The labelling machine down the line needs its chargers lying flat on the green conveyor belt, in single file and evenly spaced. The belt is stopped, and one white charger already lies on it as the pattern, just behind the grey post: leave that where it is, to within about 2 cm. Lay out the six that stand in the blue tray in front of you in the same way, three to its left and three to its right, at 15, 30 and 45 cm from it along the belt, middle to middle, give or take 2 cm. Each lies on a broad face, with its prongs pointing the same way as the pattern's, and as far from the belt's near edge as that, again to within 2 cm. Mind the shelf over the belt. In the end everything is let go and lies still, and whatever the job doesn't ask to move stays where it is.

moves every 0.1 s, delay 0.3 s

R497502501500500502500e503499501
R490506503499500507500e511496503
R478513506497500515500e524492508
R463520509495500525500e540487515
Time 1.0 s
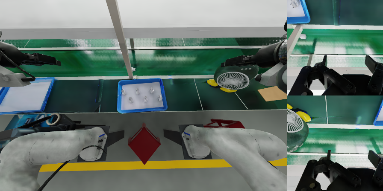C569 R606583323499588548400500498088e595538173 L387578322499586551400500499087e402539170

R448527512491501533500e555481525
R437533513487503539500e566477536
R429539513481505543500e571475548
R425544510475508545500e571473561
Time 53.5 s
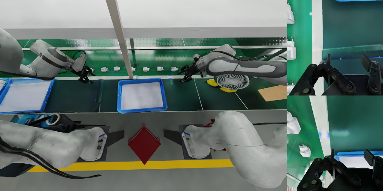C569 R577658353448585499501500400072e658548260 L388657348539592495497496400072e400520268

hold
hold
hold
hold
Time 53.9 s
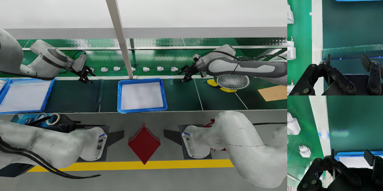C569 R577658353448585499501500400072e658548260 L388657348539592495497496400072e400520268

done
